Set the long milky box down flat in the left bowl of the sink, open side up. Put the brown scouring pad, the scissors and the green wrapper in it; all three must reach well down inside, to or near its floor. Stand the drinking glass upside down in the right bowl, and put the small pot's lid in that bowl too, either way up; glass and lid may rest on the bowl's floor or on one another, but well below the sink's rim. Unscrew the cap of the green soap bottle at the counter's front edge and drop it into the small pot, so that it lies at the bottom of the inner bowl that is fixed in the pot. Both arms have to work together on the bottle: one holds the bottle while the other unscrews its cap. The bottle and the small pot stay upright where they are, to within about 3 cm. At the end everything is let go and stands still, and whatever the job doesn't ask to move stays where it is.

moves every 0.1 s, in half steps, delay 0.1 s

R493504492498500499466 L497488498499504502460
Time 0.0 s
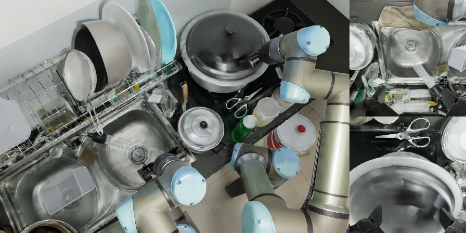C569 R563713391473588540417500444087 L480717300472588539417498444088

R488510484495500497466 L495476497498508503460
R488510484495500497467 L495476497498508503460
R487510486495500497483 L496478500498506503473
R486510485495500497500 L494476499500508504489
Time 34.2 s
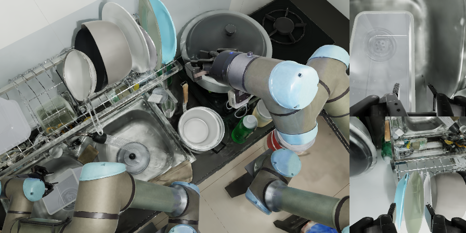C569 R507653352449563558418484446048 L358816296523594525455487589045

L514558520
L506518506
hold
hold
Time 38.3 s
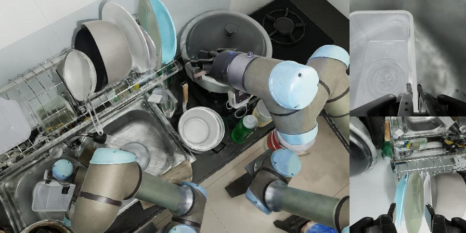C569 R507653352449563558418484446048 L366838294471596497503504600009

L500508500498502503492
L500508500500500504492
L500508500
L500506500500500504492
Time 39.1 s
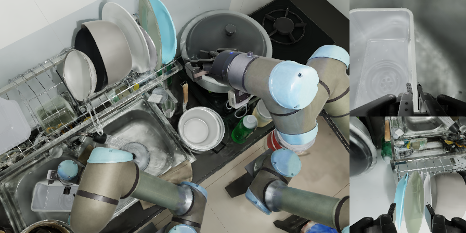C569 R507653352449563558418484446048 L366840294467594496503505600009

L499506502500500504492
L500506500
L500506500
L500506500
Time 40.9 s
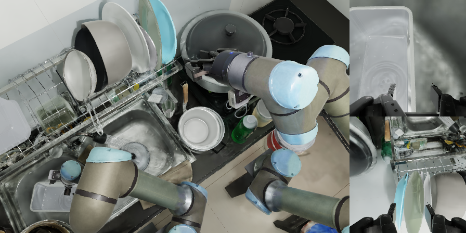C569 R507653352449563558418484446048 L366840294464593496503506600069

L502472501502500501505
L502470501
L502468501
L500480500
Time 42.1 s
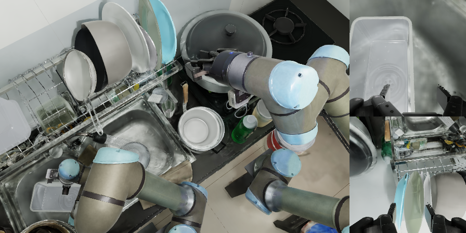C569 R507653352449563558418484446048 L366834294464593497503505600074

L512498516513494482500
L516494523520488474500
L522486529525484468500
L529476533528480463500
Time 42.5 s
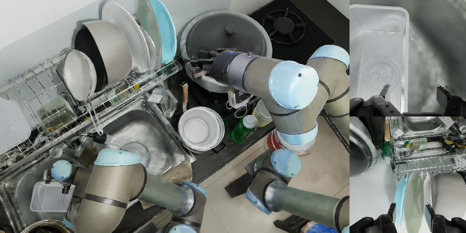C569 R507653352449563558418484446048 L368833297476597503499496600074

L535464534530476460500
L540452535530474457500
L538442534529474459500
L536438533527476462500
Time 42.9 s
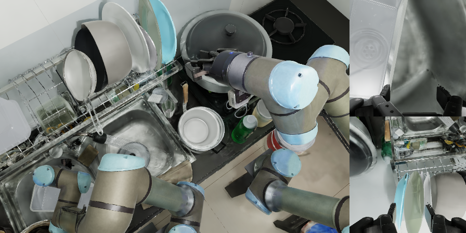C569 R507653352449563558418484446048 L375826303499598520481480596074

L532442528522478466500
L525450521515482474500
L514466512510488483500
L506484506504494493500
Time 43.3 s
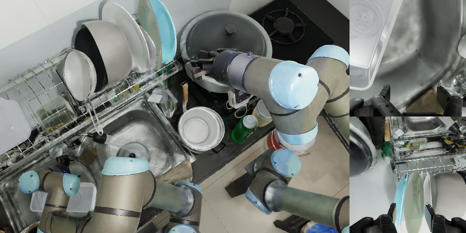C569 R507653352449563558418484446048 L381816309516593534463474589074

hold
hold
hold
hold
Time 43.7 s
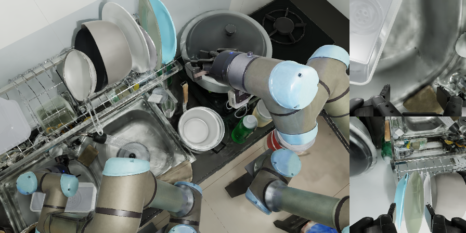C569 R507653352449563558418484446048 L381815308516592535462473588074

L505502503503498495500
L514504508507488481500
L521506515512476463500
L527504521517464447500
L525496524520458438500
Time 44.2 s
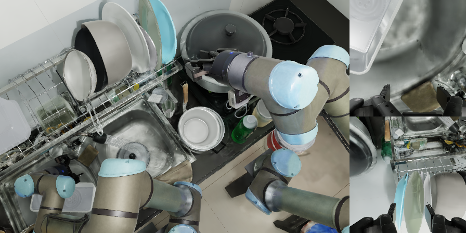C569 R507653352449563558418484446048 L384815311526587541450476583074

L518486524520454433500
L508480523518456437500
L500480516514462448500
L497486510508476466500
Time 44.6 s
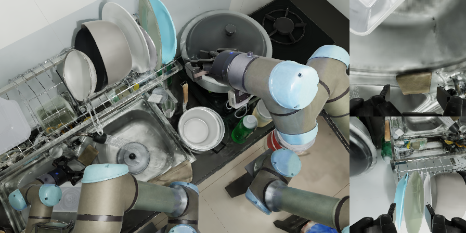C569 R507653352449563558418484446048 L387813315543566561423493563074

L496494502503488483500
hold
hold
hold
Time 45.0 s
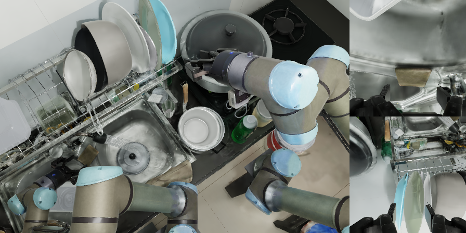C569 R507653352449563558418484446048 L387811316545560566417500556074

hold
L501508503501498503500
L501514505502496504500
L505516507504494505500
L504512505504494505500
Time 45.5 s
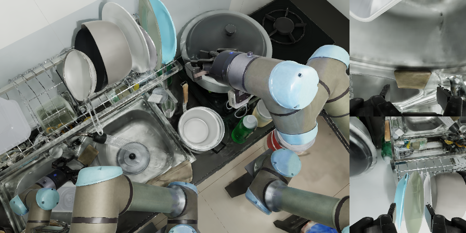C569 R507653352449563558418484446048 L387813317543560567417499555074

L504512505
L502508504
L502508504
L504510505
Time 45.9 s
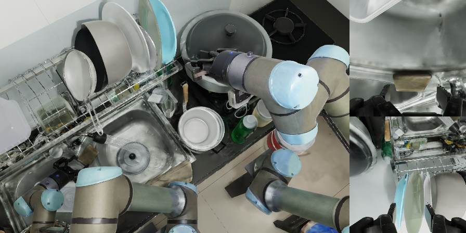C569 R507653352449563558418484446048 L387815317541560569415496553074

L504510505
L504508505
L504506505
L502504504
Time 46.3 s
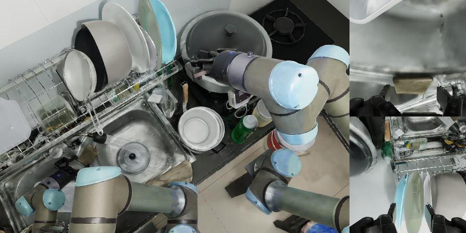C569 R507653352449563558418484446048 L388816318541560569415496553074

L503504502
L503506502
L505506503
L504506505
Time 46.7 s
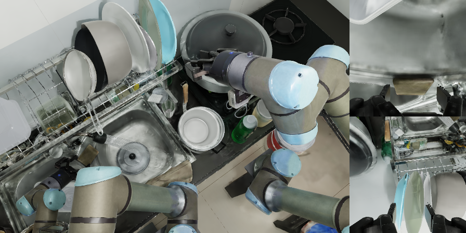C569 R507653352449563558418484446048 L388817318541560569415496553074

L504506505
L502506504
L502506504
L502506504
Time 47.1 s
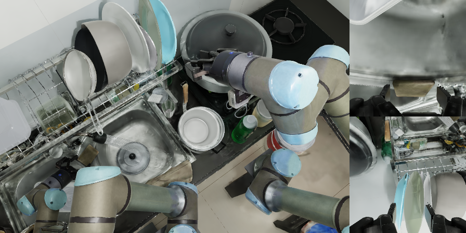C569 R507653352449563558418484446048 L388818318541560569415496553074

L504506505
L505506503
L505504503
L503504502
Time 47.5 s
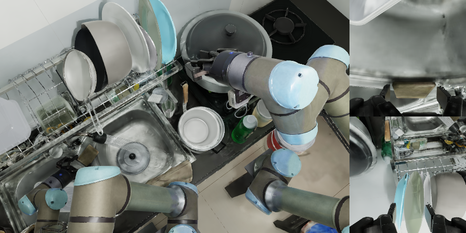C569 R507653352449563558418484446048 L388819319541560569415496553074

hold
hold
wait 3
L500500500500500500460
L500498500500500500460
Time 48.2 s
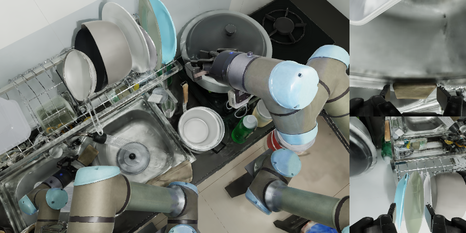C569 R507653352449563558418484446048 L389819319541560569415496553074

L500498500500500500460
L500500500498502499460
L500500500500502500460
L500500500500500500460
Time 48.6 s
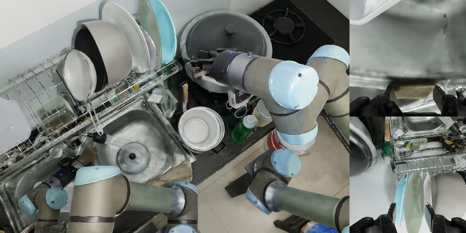C569 R507653352449563558418484446048 L389819319541560568416497554064

hold
hold
hold
hold
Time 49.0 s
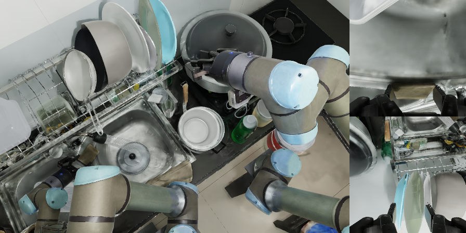C569 R507653352449563558418484446048 L389819319541560569415497553064

L503488490498498499490
L520460470496494500490
L548422445492488498490
L579398423489480496490
L605392415485476494490
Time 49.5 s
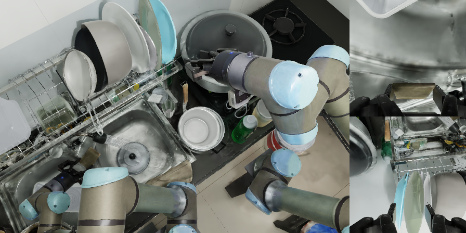C569 R507653352449563558418484446048 L395811312538562569413500549064

L622404418485474494490
L628424431485474494490
L623448447488476493490
L602470464490480494490
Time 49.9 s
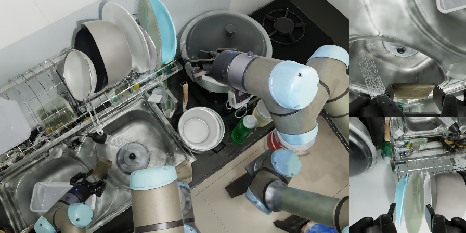C569 R507653352449563558418484446048 L420793297529567568406508532064

L565486480495488497490
L527496493
L507498500
hold
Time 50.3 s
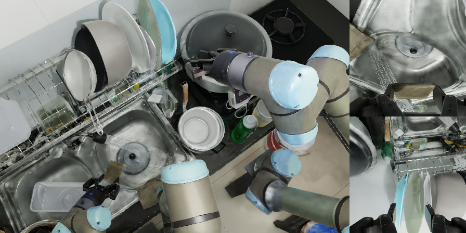C569 R507653352449563558418484446048 L428792295526568568404510527064

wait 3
L501498505
L511492520496502500490
L527482546494506499490
L545472570489508498490
L562462589488510500490
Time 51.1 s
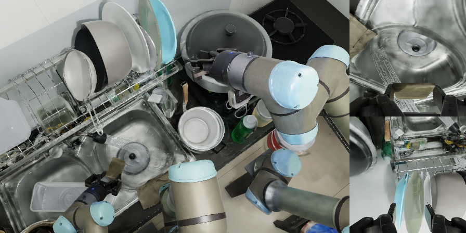C569 R507653352449563558418484446048 L431790300528570566405512528064

L582454601487510502490
L603446609487510502490
L623440611489510503490
L644434607491512504490
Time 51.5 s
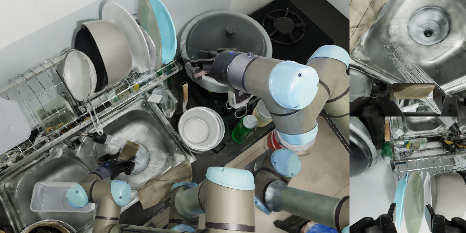C569 R507653352449563558418484446048 L450780321532576557407514534064

L660430595494512503490
L672428582496512502490
L678426564499510502490
L676428547502510501490
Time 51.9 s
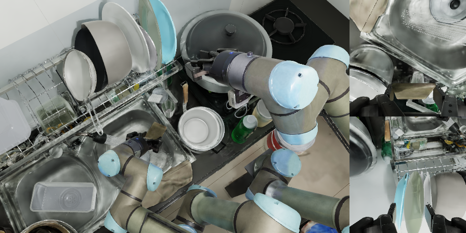C569 R507653352449563558418484446048 L477768335534578552409513540064

L667432527503510499490
L650442513502508497490
L626450502502508497490
L596462498502506497490
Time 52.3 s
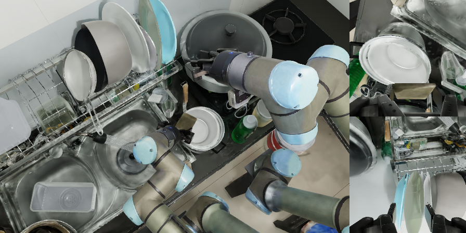C569 R507653352449563558418484446048 L509756340539577551412514545064

L559474497
L526488499
L504494500
hold
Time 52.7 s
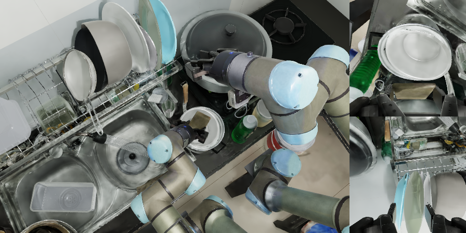C569 R507653352449563558418484446048 L517753339540576551413514547064

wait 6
L501504503
L501514510495496504490
L504528521489494507490
L509540533484490512490
L512546546484486512490
